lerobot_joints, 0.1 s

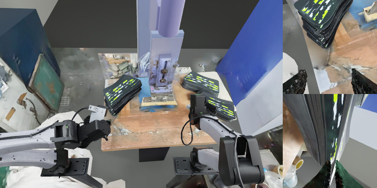R joints 3 65 22 -8 51 -63, 248 -430 89, 43 -75 -49, 49 -27 83, 9. L joints -75 55 40 -44 -41 -47, 168 122 149, 73 -20 -65, -28 -96 -1, 58. Camera -176 -43 853, 57 -1 -82, -1 -100 0
{"right_j1.pos": 3.3, "right_j2.pos": 65.3, "right_j3.pos": 22.1, "right_j4.pos": -8.0, "right_j5.pos": 50.7, "right_j6.pos": -62.9, "right_grip.pos": 10, "left_j1.pos": -74.7, "left_j2.pos": 55.2, "left_j3.pos": 39.8, "left_j4.pos": -43.6, "left_j5.pos": -41.1, "left_j6.pos": -46.7, "left_grip.pos": 61}

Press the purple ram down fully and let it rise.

{"right_j1.pos": 2.9, "right_j2.pos": 63.8, "right_j3.pos": 26.6, "right_j4.pos": -13.8, "right_j5.pos": 48.9, "right_j6.pos": -63.5, "right_grip.pos": 7, "left_j1.pos": -74.7, "left_j2.pos": 55.2, "left_j3.pos": 39.8, "left_j4.pos": -43.6, "left_j5.pos": -41.1, "left_j6.pos": -46.7, "left_grip.pos": 61}
